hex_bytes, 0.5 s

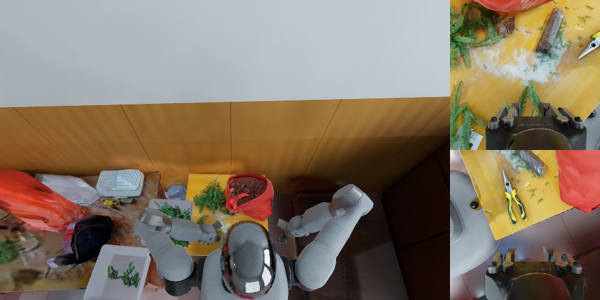R 296 1540 390, -15 98 8, 42 0 91, 48. L -90 1626 427, 16 96 22, 68 6 -73, 35. Camera 1658, -2 83 56, 100 3 0

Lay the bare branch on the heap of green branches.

800800800800800800874A434C1675825835692FFF
